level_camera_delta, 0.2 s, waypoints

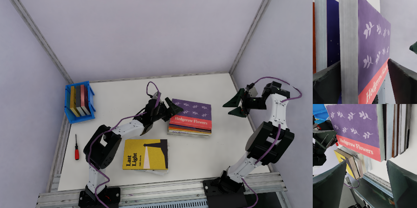R 350 766 463, -66 61 43, 59 78 -20, 63. L 99 834 489, 72 34 60, 48 -87 -8, 62. Camera 976, -2 84 54, 100 2 0

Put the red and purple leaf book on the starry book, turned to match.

R500500500500500500499 L480501499500500518501
